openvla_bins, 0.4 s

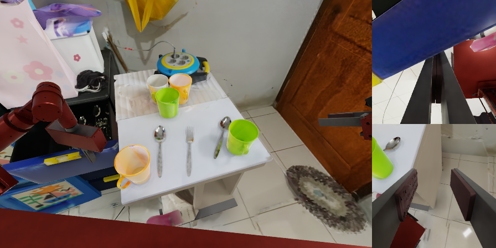R 378 -11 467, -41 2 91, 87 -30 39, 36. L -348 130 662, -1 70 71, 97 17 -15, 0. Base. Head 6 49. Camera 494, 0 -66 -76

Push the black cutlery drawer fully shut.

128 128 128 128 128 128 99 111 79 172 205 92 85 0 128 128 128 128 128
